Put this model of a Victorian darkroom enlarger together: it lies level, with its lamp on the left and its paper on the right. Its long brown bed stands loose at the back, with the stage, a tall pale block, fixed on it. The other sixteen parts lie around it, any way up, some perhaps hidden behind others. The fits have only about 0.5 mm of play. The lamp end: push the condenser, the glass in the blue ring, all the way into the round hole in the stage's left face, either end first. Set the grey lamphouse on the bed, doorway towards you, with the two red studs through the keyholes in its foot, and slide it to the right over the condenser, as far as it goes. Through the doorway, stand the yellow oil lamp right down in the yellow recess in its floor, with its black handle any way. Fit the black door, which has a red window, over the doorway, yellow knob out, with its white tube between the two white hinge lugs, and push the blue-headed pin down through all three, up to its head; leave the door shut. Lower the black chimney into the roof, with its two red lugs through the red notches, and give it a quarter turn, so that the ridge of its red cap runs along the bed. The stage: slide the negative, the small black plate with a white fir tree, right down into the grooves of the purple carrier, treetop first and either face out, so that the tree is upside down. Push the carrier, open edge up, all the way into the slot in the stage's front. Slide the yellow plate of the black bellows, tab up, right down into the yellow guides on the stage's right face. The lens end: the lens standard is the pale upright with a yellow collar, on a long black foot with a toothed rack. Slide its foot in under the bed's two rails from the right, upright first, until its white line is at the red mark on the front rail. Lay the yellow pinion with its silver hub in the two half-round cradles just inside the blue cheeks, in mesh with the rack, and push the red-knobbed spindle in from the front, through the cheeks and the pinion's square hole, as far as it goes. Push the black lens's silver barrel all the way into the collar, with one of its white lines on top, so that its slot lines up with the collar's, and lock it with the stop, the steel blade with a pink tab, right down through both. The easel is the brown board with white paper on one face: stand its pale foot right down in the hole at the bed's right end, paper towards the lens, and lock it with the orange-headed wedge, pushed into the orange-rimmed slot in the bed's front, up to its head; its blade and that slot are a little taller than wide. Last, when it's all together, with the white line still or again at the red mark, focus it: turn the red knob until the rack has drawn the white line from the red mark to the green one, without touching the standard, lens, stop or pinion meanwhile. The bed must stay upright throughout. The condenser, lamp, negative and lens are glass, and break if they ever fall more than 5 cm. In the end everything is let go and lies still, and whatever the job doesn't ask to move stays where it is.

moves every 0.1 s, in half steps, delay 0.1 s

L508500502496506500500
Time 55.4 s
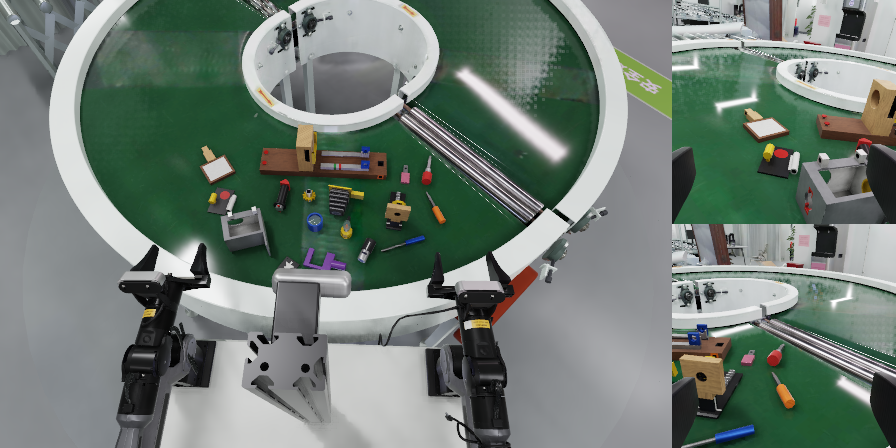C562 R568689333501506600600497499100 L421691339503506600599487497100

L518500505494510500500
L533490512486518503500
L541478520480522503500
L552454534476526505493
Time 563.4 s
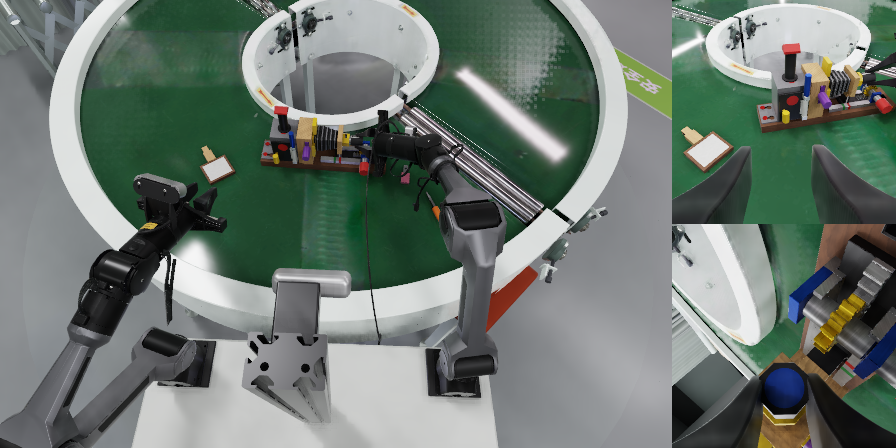C562 R518708423436552556496570429026 L441662355528538588596498471035

hold
hold
R496500500
hold
hold
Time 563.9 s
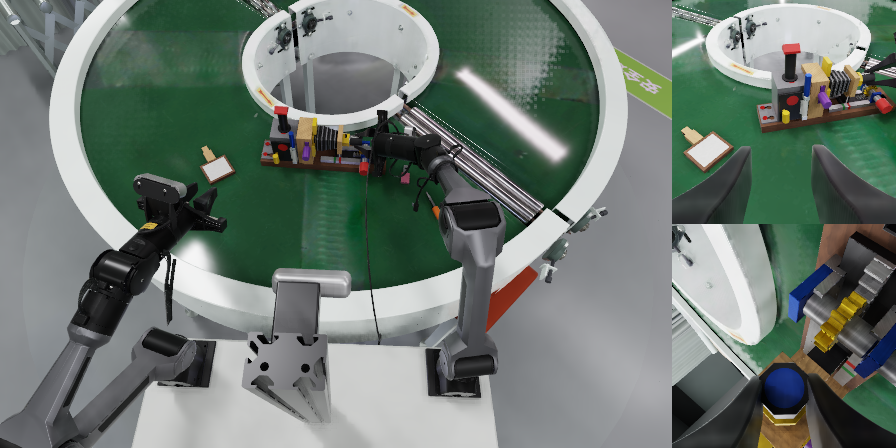C562 R517708423436552556495570429026 L441662355528538588596498471035

hold
hold
hold
hold
R498500500
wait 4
R500500500502498500523
R500500500502498500523
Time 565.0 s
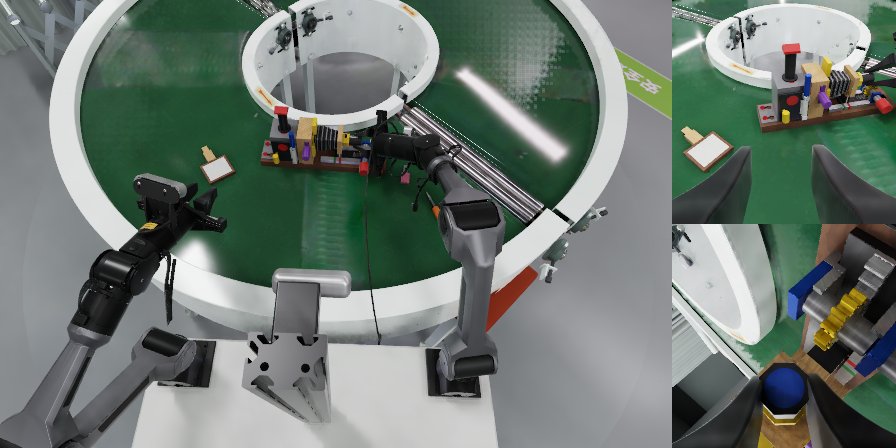C562 R517708423436552556494570429031 L441662355528538588596498471035

R500500500502498500512
hold
hold
hold
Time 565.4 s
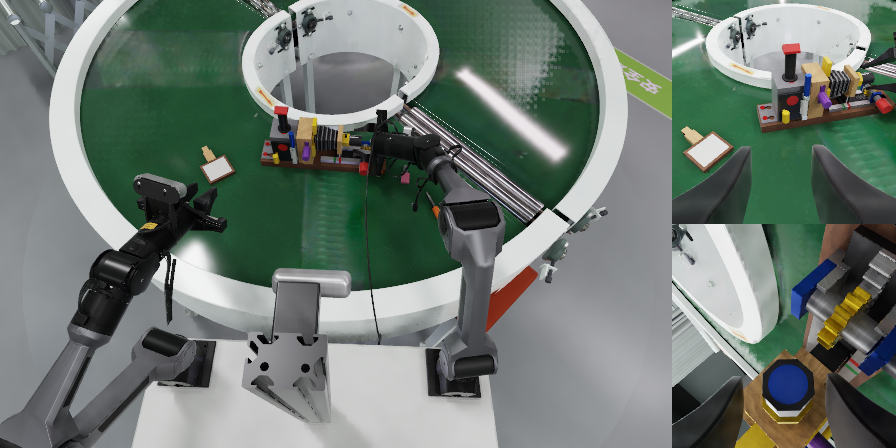C562 R517708424435551557494571429048 L441662355528538588596498471035

hold
hold
hold
hold
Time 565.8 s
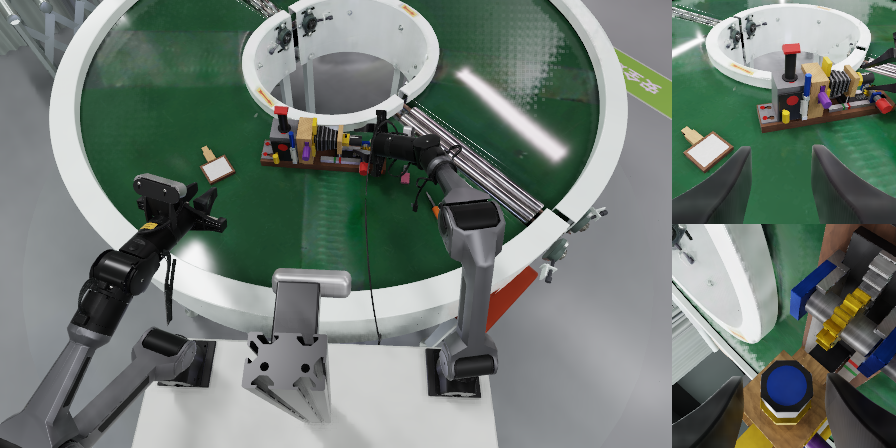C562 R517708424435551556495571430048 L441662355528538588596498471035

R512494491
R523486481
R540472466
R550456456
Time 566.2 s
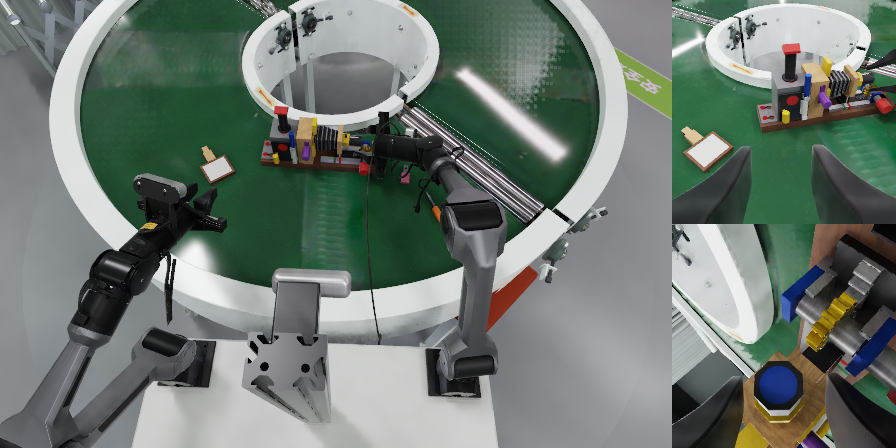C562 R519708422435552556495570429048 L441662355528538588596498471035

R536462466
R531480469503492488500
R526498467503484476500
R523514469502478464500
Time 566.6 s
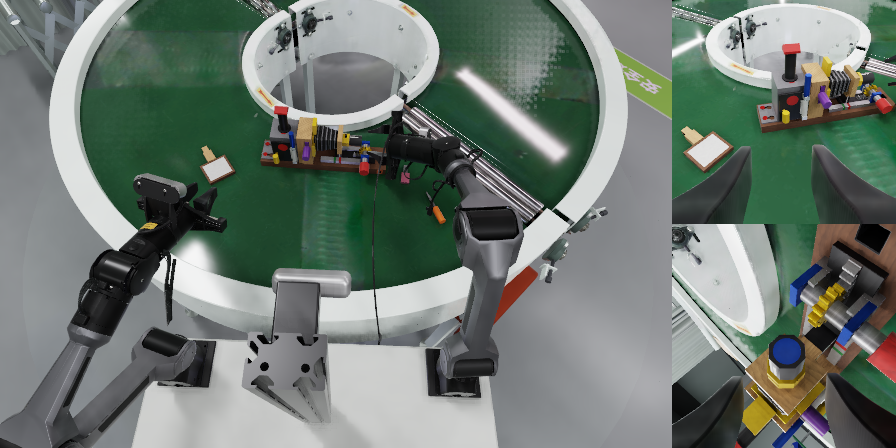C562 R526702417436552556498571430048 L441662355528538588596498471035

R517520473500476460500
R515524481502478458500
R515522487504478458500
R516524489504478458500
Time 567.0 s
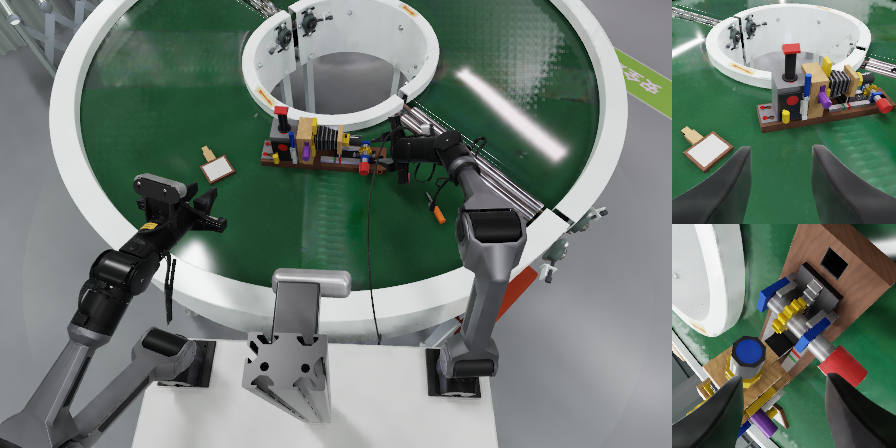C562 R529706412441565547523570432048 L441662355528538588596498471035

R518524491506480458500
R520526493506482456495
R524528497508482456495
R526524501510482455500
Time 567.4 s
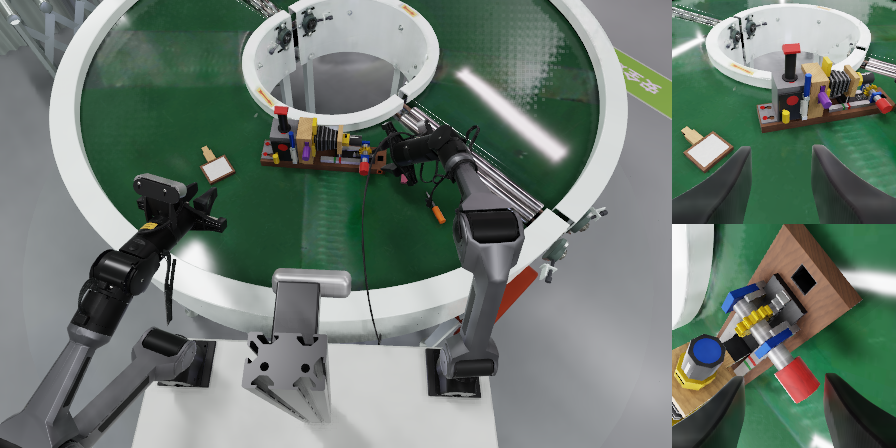C562 R532710409450577540548563439045 L441662355528538588596498471035

R528522503510482455500
R530520505512482453500
R532520506512480453500
R534518508514480455500
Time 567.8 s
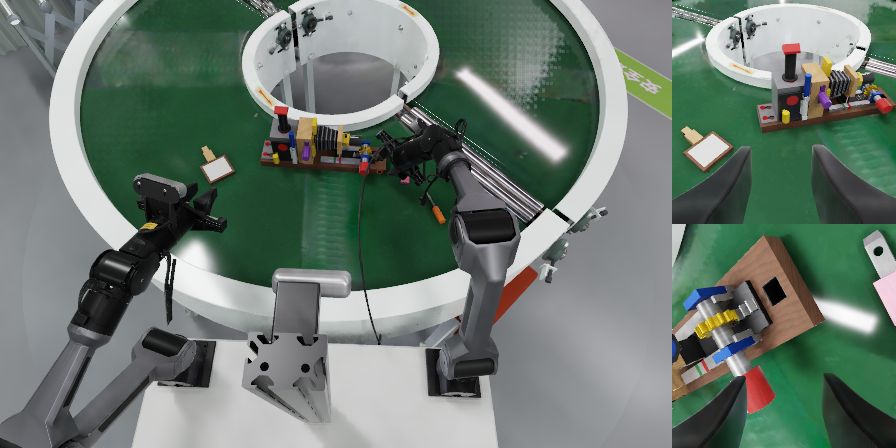C562 R535713407464586536569551448044 L441662355528538588596498471035

R537514510514480455500
R537514510516478453495
R537512510516476453495
R539510510516474453500
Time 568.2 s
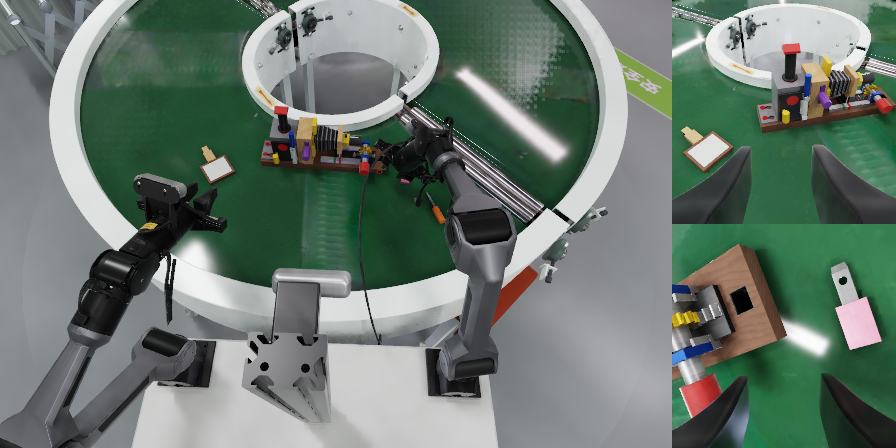C562 R540716405479591535584535459040 L441662355528538588596498471035

R539508510518472453500
R539506510518472455500
R537504512518472457500
R529500517516478467500
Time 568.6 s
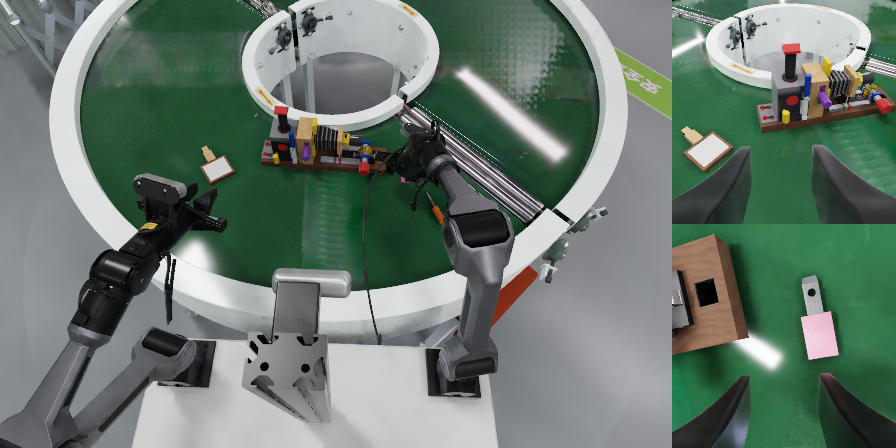C562 R545719403493594535595516473039 L441662355528538588596498471035

R523500517517482473500
R521500515517482475500
R519500515517482475500
R515498517515484479500
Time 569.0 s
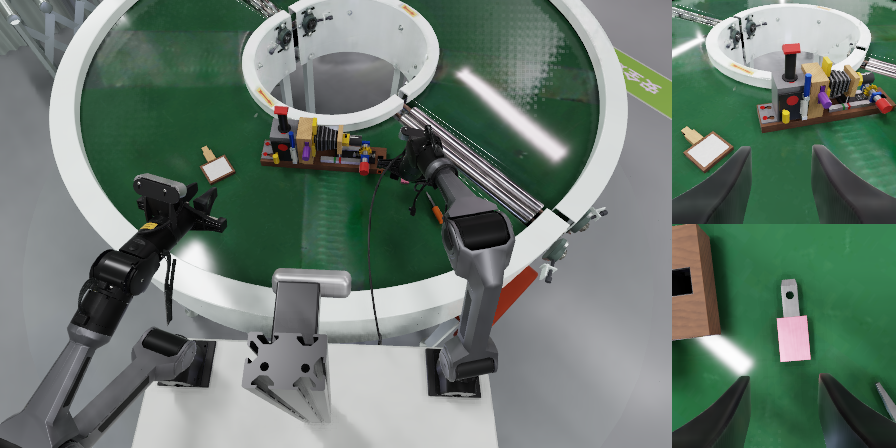C562 R549720402502593536598505482039 L441662355528538588596498471035

R511500516515486481500
R507502512513486483500
R505500514513488485500
R503496518514492489500
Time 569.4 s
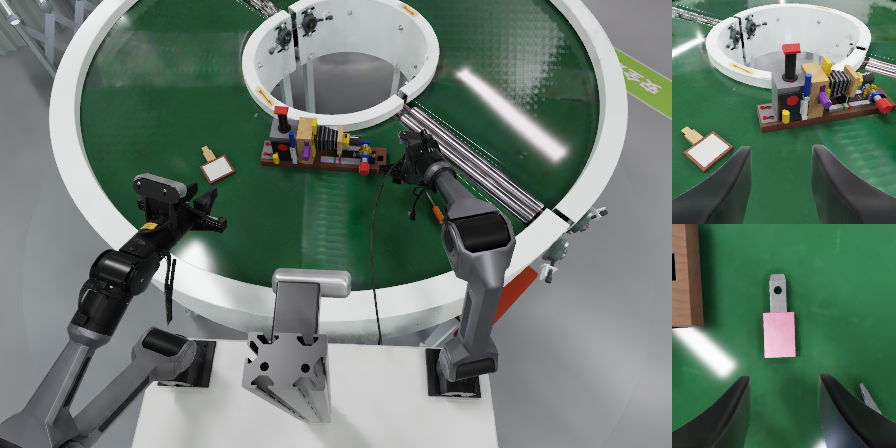C562 R551721401506593537599499487039 L441662355528538588596498471035

R501494522514494491500
R501494522514494493500
R501494522514494493500
R503494522514496495500
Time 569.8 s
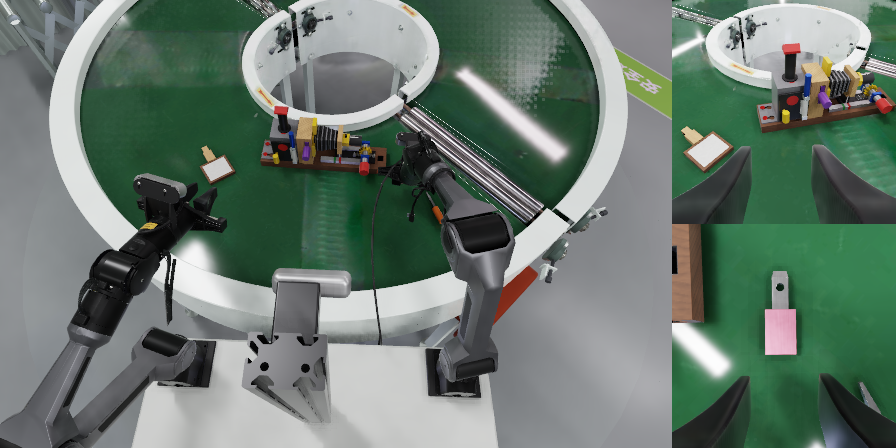C562 R550721401507592538599497489039 L441662355528538588596498471035

R503494518510496496500
R501496512508498498500
R500498508
R500498504
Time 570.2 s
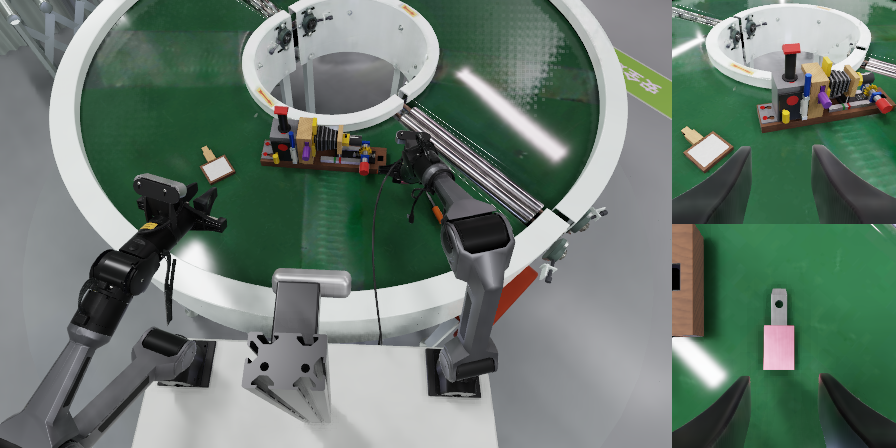C562 R551721403508590542599496490039 L441662355528538588596498471035

hold
hold
hold
R498512506
R499524512498502500500
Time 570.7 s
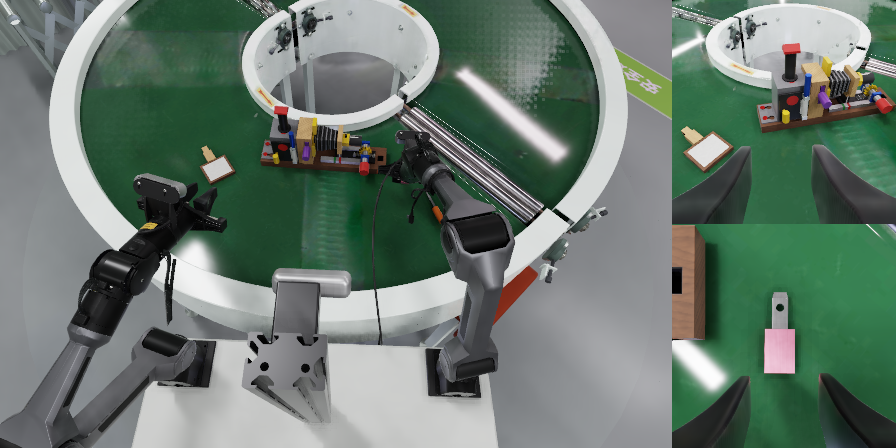C562 R551721403508590543599496490039 L441662355528538588596498471035

R499538518
R501546524498502502500
R501532520
R503522518
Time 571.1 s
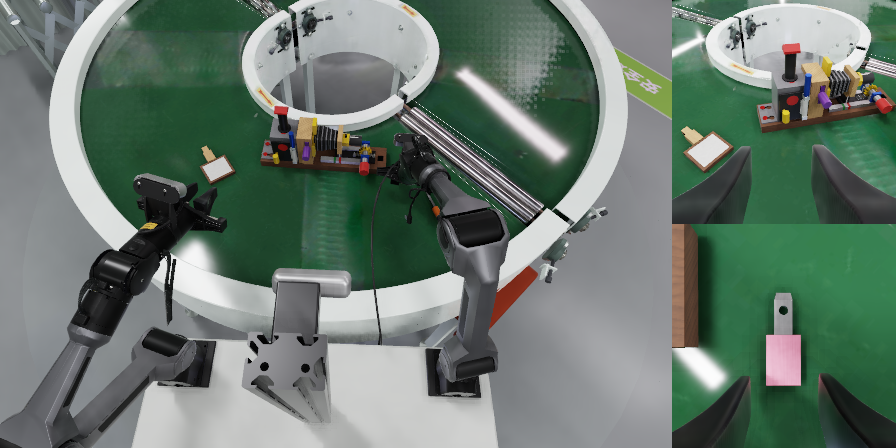C562 R550726405508590542599496490039 L441662355528538588596498471035

R505518518
R505514514
R506508510
R506504508
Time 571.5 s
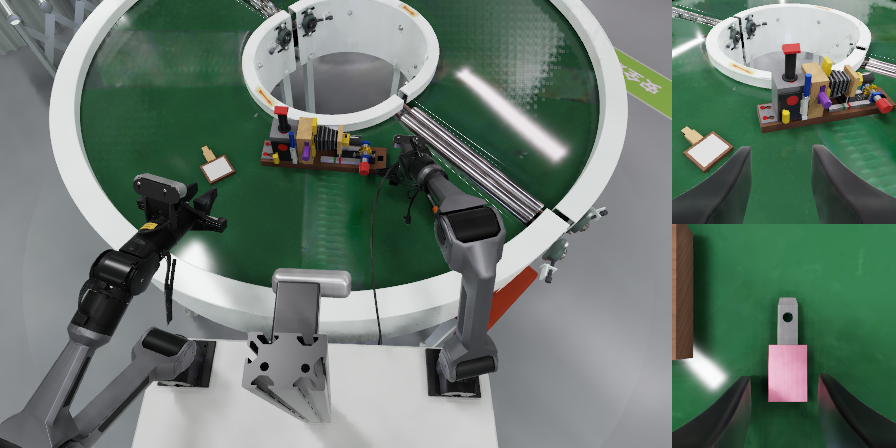C562 R550729406508590542599496490039 L441662355528538588596498471035

R506502508
R506502506
R506500506
R504500506500502500460
R502500504500502500460
R500500500500502500477
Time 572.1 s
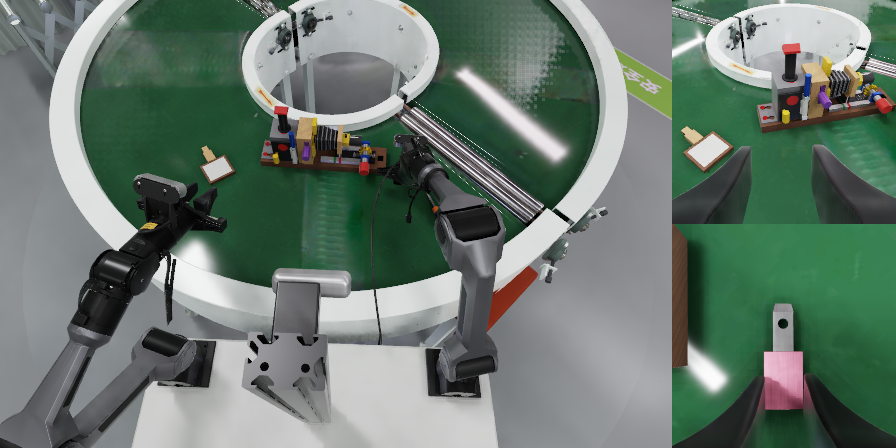C562 R551729407508590542599497489022 L441662355528538588596498471035

R500500498500502500479
R500500498500500498479
R500500498500500498479
R500492496
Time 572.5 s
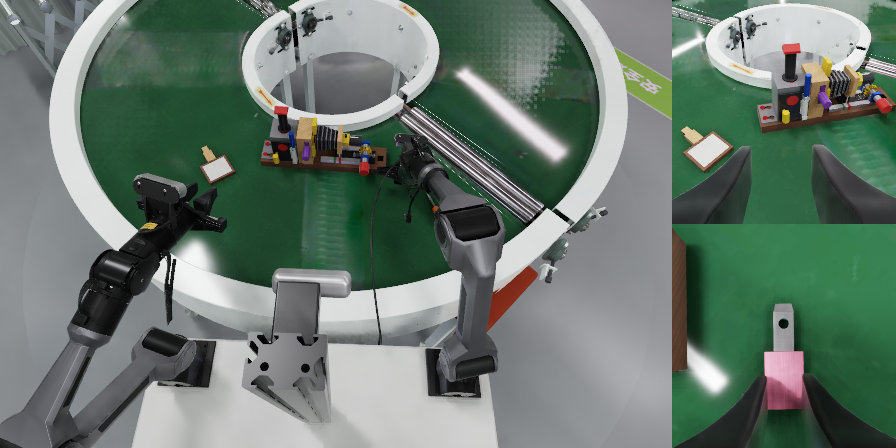C562 R551729408508590543599497488021 L441662355528538588596498471035

R498482496
R498470496
R496458498
R496462500
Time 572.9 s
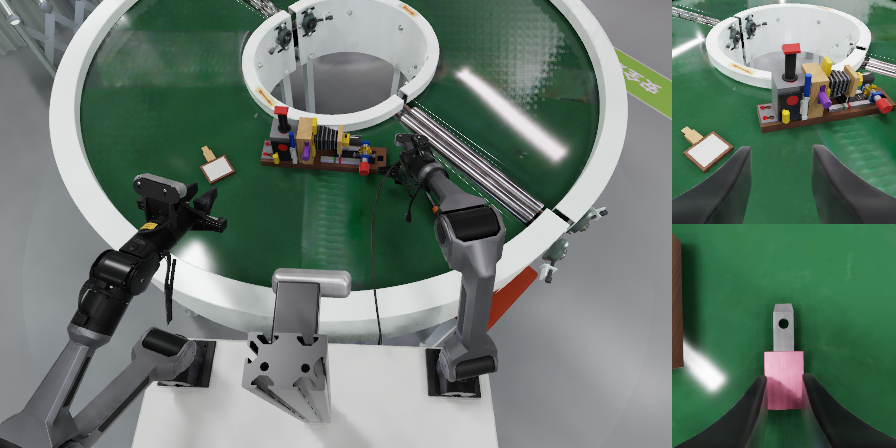C562 R552728407509590542599496488021 L441662355528538588596498471035

R494474500
R494486498
R494490498
R494490498
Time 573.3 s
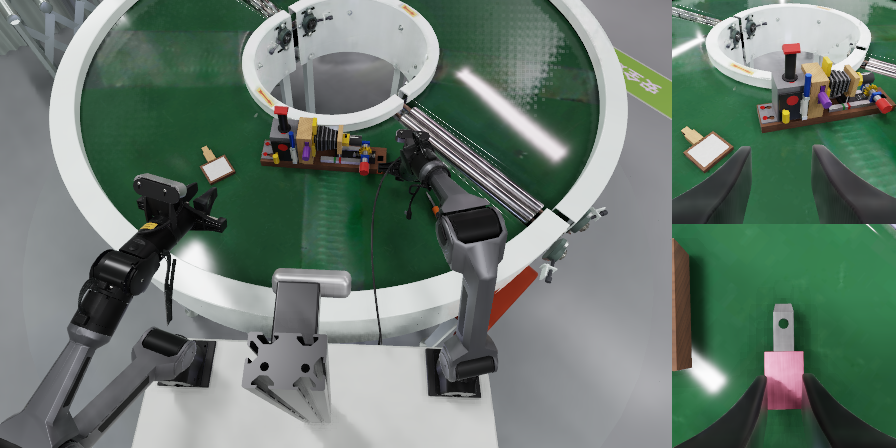C562 R552725407509590542599496487021 L441662355528538588596498471035

R494490498
R496490498
R496492500
R498496500
hold
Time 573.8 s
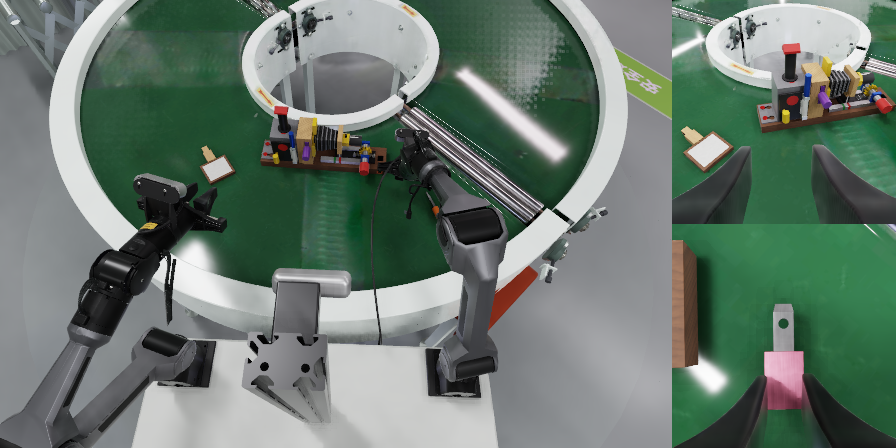C562 R551724407509590542599496488021 L441662355528538588596498471035

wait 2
R500486494498496502490 L504498500496502498500
R502472490496494504490 L508496498492502494500
R493456484496486510490 L520500503483504489500
R487448483497482516490 L528502507477504483500
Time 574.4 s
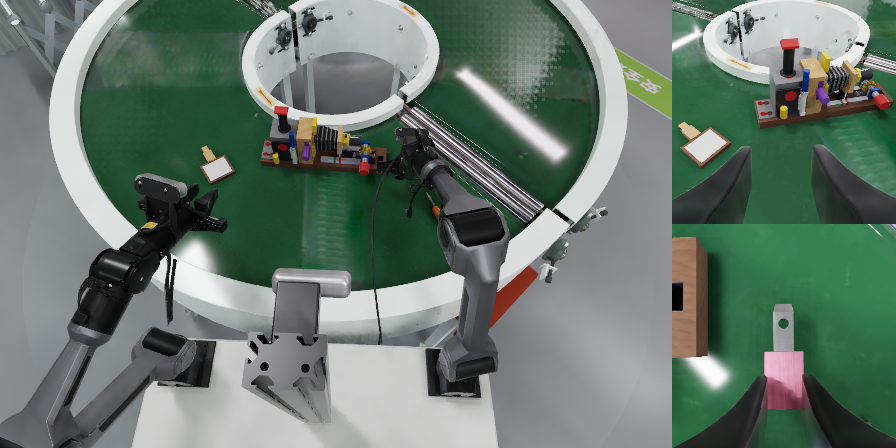C562 R550721406506591541600498491021 L441662355529540587595496470035

R471444479499474522490 L541508512471506479500
R457444476499470524490 L549512514467508476500
R445446471501468526490 L555514515465508474494
R436448469503468528490 L559512513465510472494
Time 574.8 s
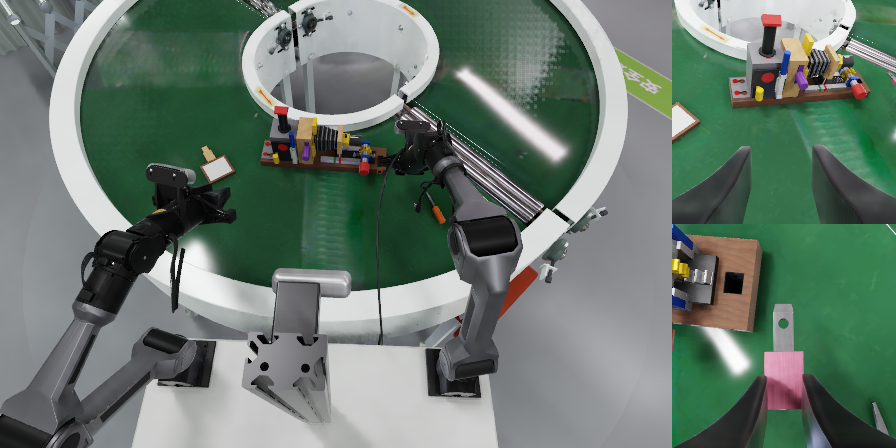C562 R545711403489591541599509506021 L447665357536551578593481470034

R455466478503478520490 L542504506477508479500
R455474472503478520490 L544502504479508481500
R448476466503478522490 L548504506475508479500
R453482470501482520490 L542500504479508479500
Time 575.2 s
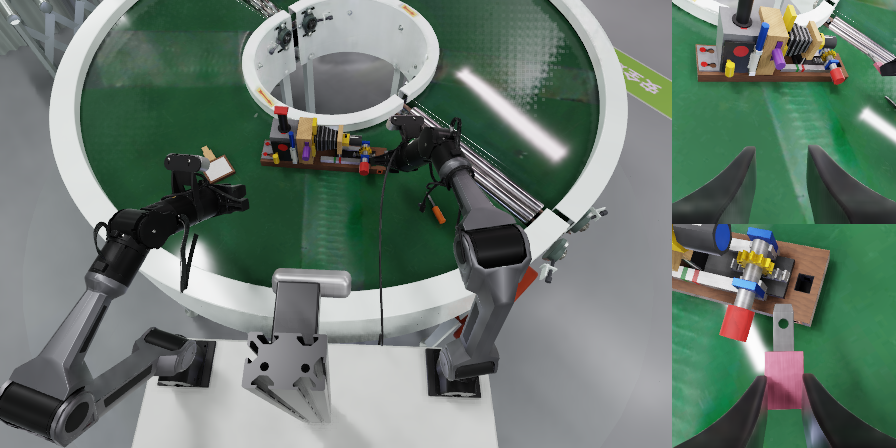C562 R537703399473587541596518523021 L454669361543559568590467471030

R446476469503480522490 L550500502475510477500
R440472461505478524490 L556500501475510475500
R444478465503480522490 L550496500477510479500
R440478461505482524490 L552496500477510477495
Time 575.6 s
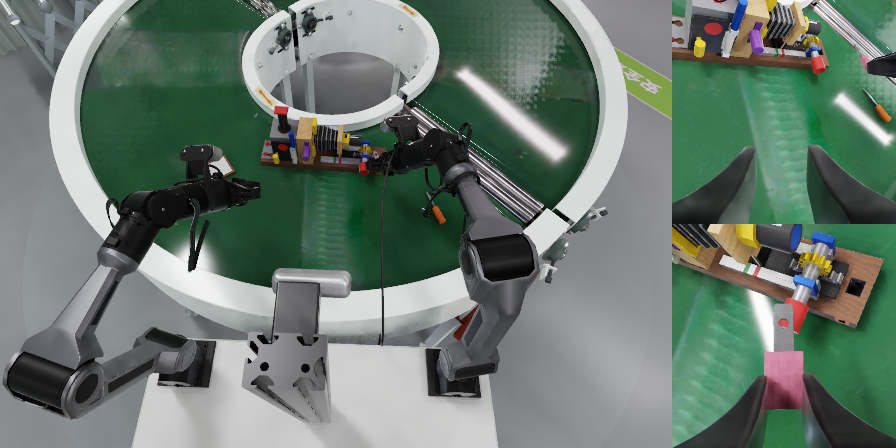C562 R530696393460582541590526535021 L461672363550563559586455474030

R434478455505480526490 L558494497475512475495
R440482459505482524490 L556492495477512475500
R438478459507484526490 L558492495475512475500
R436478455507484528490 L564490495473512473500
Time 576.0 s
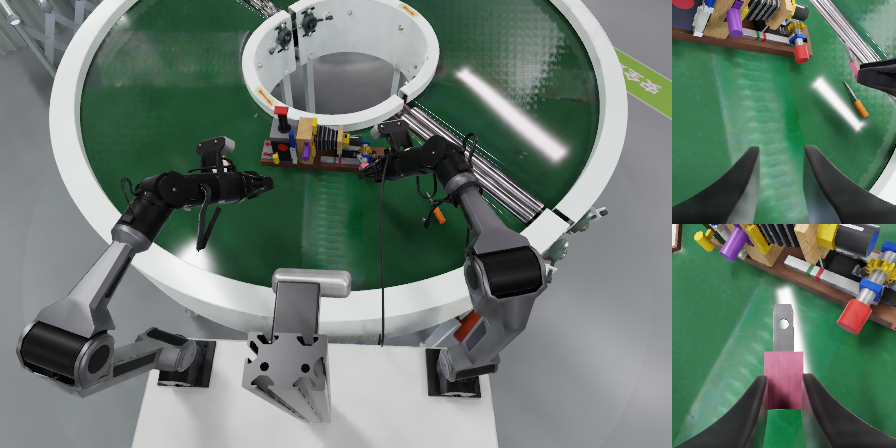C562 R521691386448576540582531548021 L468674367558565549581445479026

R440482459507486526490 L560488491475512475500
R438482455507486528490 L566486491475514473500
R440484455507488528490 L566484491475514471500
R444488457507490528490 L564482489475514471500
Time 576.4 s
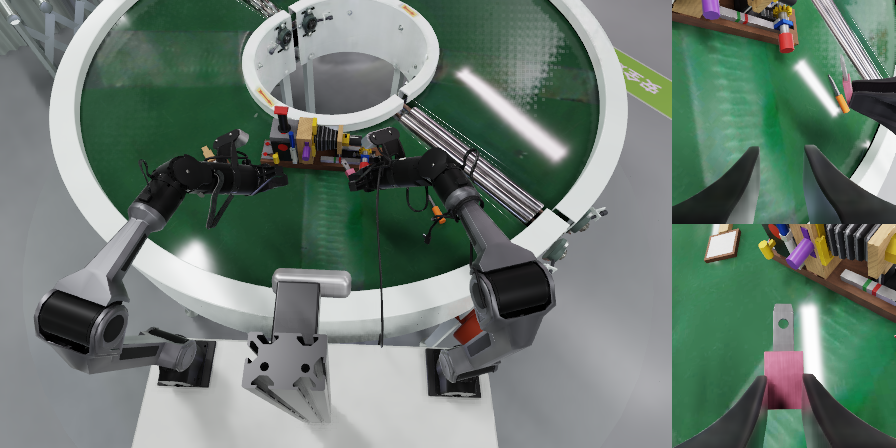C562 R512686378436566540573534559021 L475677370564566539575436485026

R461496474501494522490 L549476480483512477500
R467502480499496518490 L547472476487512479500
R469504479497498518490 L547470476487514481500
R467506478497498518490 L547470478487514481500
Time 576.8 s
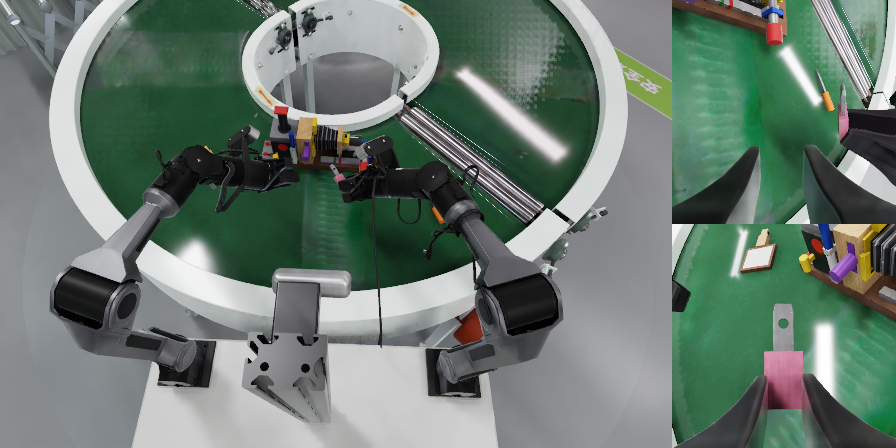C562 R507683372430558540567535566021 L480680373569564533570430490026

R467506480497498518490 L543468476487512481500
R471506485495498516490 L539466472489512480500
R473508489493500514490 L537462470489512480500
R476510493493500512490 L537462468491512482500
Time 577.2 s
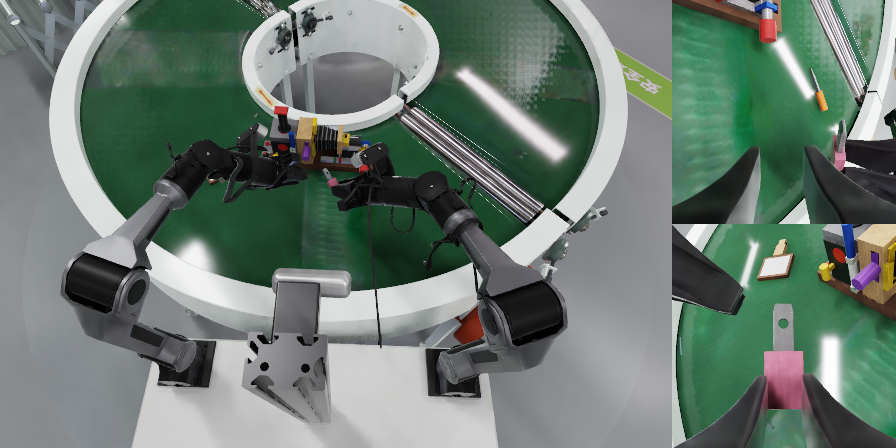C562 R504682369426553541563535569021 L484682376571564529568427493026

R474512495493500512490 L537460468491512482500
R474512495491500512490 L537460468491512482500
R476514495491500512490 L532458466493510484500
R482514497488500511490 L526456463495510484500
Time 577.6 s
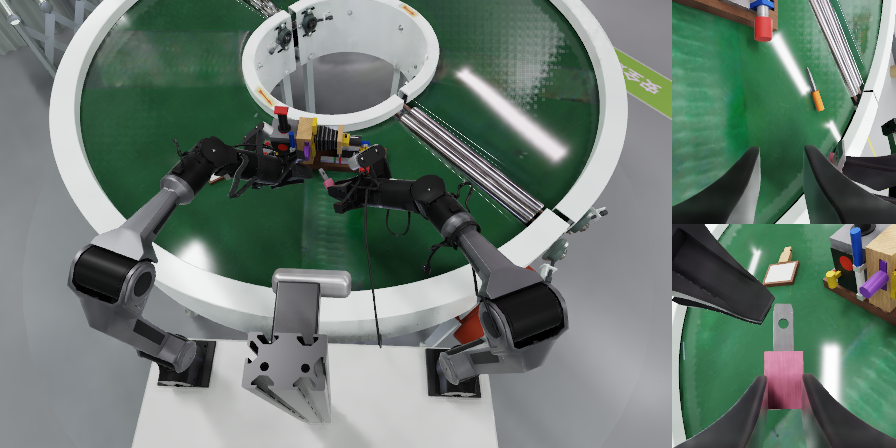C562 R501682368425551542563534570021 L487683377572563527567426494026

R486514499488500511490 L522452461495510484500
R488514499486502509490 L520452463495510486500
R488514499486502509490 L520452463497510486500
R490516498486502509490 L520454461495510486500
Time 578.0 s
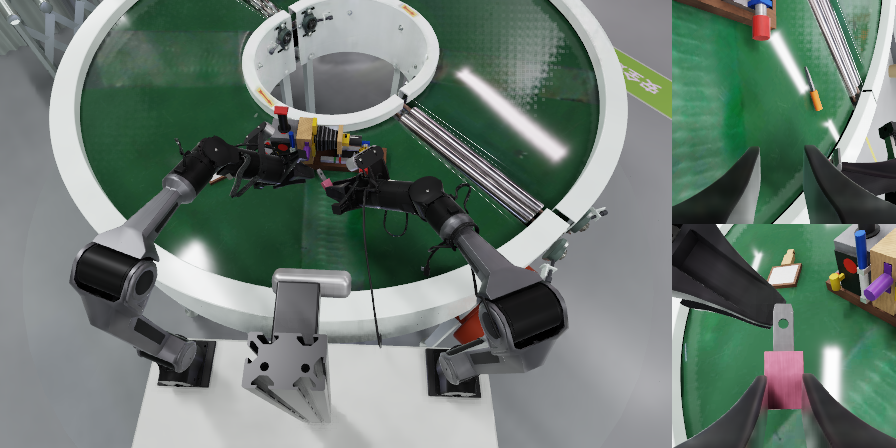C562 R501682368425550543562534571021 L488682377573563527566425495026

R492514498486500509490 L516460463497508488500
R492514498488500507490 L511468473500506490500
R494510498492498502490 L505482486500504494500
R498506498 L502496494
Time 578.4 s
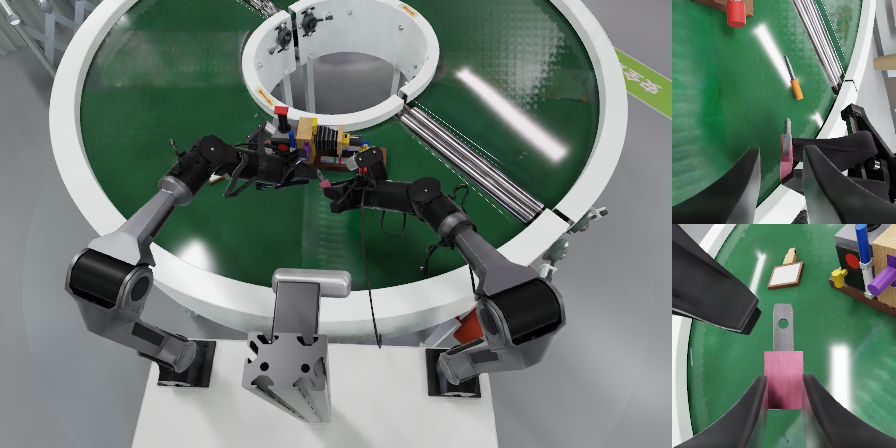C562 R500683368424550541562539568021 L490677373577559524562422493026

hold
hold
hold
hold
